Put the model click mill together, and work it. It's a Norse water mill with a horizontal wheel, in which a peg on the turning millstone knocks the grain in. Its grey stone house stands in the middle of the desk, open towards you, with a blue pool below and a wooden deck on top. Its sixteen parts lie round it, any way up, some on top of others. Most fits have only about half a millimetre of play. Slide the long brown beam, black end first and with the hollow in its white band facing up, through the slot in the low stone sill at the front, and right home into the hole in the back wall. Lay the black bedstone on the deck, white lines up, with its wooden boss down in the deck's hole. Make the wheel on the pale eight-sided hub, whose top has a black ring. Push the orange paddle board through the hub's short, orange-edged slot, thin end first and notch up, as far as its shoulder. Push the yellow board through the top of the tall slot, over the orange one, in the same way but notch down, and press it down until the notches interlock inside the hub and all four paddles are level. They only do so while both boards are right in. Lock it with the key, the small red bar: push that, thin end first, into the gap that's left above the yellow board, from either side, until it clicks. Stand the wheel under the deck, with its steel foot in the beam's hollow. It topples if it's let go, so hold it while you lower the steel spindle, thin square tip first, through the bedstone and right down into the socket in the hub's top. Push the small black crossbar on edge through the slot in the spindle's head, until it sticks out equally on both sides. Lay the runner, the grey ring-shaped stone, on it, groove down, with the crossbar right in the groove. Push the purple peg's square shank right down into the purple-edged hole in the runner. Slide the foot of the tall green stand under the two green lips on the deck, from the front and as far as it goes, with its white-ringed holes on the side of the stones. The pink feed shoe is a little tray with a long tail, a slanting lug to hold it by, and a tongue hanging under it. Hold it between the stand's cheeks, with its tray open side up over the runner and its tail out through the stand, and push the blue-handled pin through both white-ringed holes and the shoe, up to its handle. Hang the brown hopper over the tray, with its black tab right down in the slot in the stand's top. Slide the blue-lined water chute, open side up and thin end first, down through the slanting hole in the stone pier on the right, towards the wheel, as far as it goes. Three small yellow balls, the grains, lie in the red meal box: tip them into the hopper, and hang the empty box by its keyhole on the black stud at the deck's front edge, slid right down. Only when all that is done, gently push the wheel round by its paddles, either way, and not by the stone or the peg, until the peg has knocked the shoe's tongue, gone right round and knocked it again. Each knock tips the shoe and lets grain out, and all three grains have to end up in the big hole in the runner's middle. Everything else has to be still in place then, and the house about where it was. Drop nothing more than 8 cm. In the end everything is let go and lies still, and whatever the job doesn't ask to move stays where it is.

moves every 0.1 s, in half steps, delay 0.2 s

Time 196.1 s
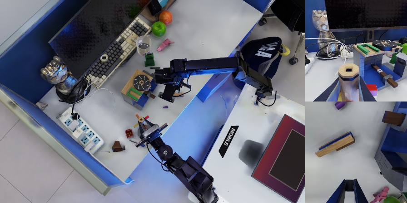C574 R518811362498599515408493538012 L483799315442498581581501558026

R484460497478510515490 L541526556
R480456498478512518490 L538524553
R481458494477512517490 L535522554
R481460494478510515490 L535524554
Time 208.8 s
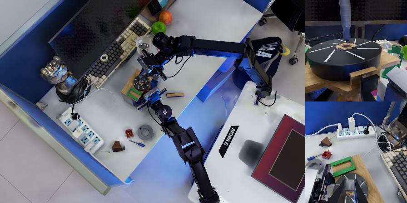C574 R481781357430550449441499581012 L482809358440497580580502560026

R500510494499498499490
R503512494498498496490
R504518496
R503522497498500493490
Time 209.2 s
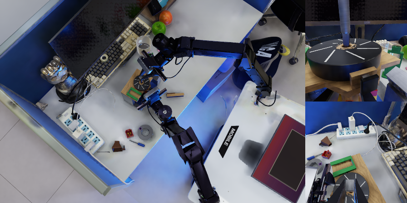C574 R481782357430550449441500581012 L482809358440497580580502560026

R504524498500500494490
R504524498500500494490
R503524500500500492490
R501520499500500500490
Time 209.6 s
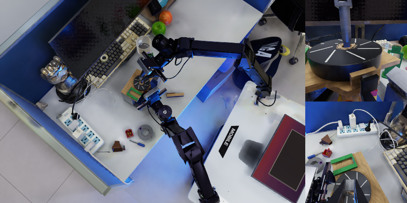C574 R481784356431551449441501581012 L482809358440497580580502560026

R499518499499498507490
R499510499500498506490
R499494499
R499490499
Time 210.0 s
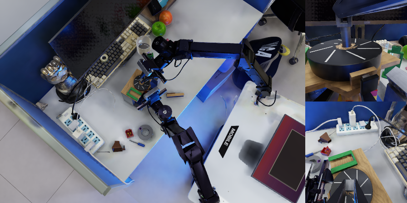C574 R481788356431551449441501581012 L482809358440497580580502560026

R499492499
R500492497
R500494497
R499494499
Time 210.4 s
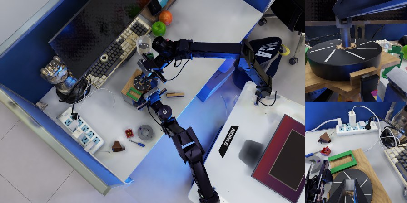C574 R481788356431551449441501581012 L482809358440497580580502560026

R499494499
R501494499
R500496500
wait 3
R501514501500498497490
R503530503500498494490
R506542503498500490490
